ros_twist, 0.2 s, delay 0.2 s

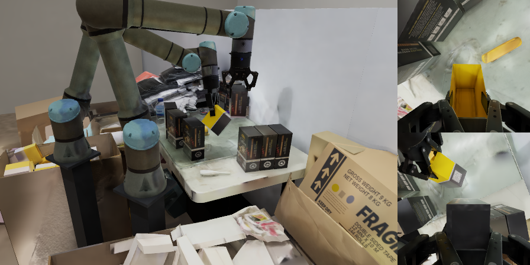R 389 -372 269, 0 0 -100, 52 -85 0, 59. L 465 -225 141, -16 -25 -95, 95 22 -22, 54. Camera -596 -814 569, 77 49 -40, 54 -84 1

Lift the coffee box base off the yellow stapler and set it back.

right_twist: {linear: {x: 0.000, y: 0.000, z: 0.000}, angular: {x: 0.00, y: 0.00, z: 0.00}}
right_gripper: {position: 0.019}
left_twist: {linear: {x: 0.020, y: -0.018, z: 0.002}, angular: {x: 0.40, y: 0.19, z: 1.21}}
left_gripper: {position: 0.014}
